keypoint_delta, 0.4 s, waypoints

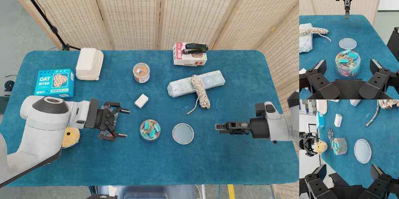R 279 623 115, -85 53 6, 53 85 -3, 85. L -88 615 136, 88 47 -6, -6 -1 -100, 85. Camera 759, 0 93 36, 100 0 0

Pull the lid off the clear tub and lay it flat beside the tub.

R500494499503506497499498498 L500499500500502496500502504
